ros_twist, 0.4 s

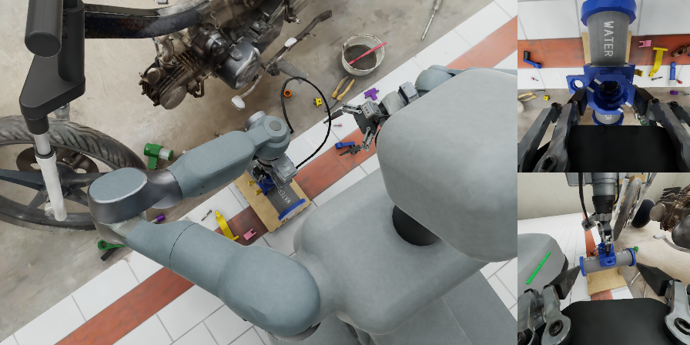R 257 -139 299, 15 93 -35, 99 -17 -2, 101. L 283 44 207, -4 -1 -100, -6 100 -1, 64. Camera 48 229 1376, 21 -13 -97, -53 -84 0

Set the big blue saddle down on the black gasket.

right_twist: {linear: {x: 0.000, y: 0.000, z: 0.000}, angular: {x: 0.00, y: 0.00, z: 0.00}}
right_gripper: {position: 0.101}
left_twist: {linear: {x: 0.000, y: 0.000, z: 0.000}, angular: {x: 0.00, y: 0.00, z: 0.00}}
left_gripper: {position: 0.077}
